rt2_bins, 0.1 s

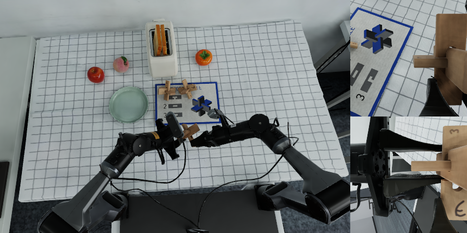R 191 -16 207, -9 87 -49, 17 -47 -86, 28. L 218 38 200, 22 -62 -75, -93 -36 2, 28. Camera 42 58 974, 31 -1 -95, -6 -100 -1

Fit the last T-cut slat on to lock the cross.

0 128 128 128 128 128 128 255 127 127 127 126 127 128 254
